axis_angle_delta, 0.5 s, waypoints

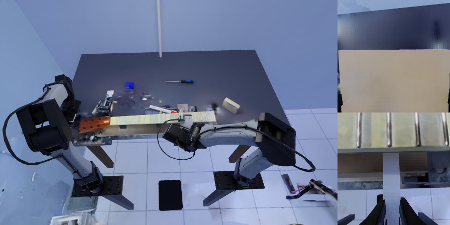R 206 -76 64, 61 1 -79, 0 -100 -1, 15. L 305 470 83, 3 35 -94, 100 -8 0, 89. Camera -173 10 838, 55 -2 -84, -4 -100 0

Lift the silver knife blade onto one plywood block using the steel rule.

right position: -10.1 -0.6 0.0; rotation: -0.29 0.39 -0.87 1.7; gripper: 0.9
left position: 2.6 -9.4 4.3; rotation: 0.00 0.02 -1.00 34.3; gripper: 7.4
